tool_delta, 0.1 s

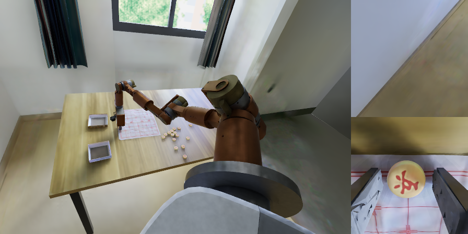R -226 759 800, 0 100 0, -34 0 94, 33. L -660 851 -234, -58 76 29, 46 1 89, 84. Base. Head -62 45. Camera 778, 11 61 78, 98 -17 0

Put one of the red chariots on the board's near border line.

R499498488501499500499 L500500500500500500499 B500500500 E501500
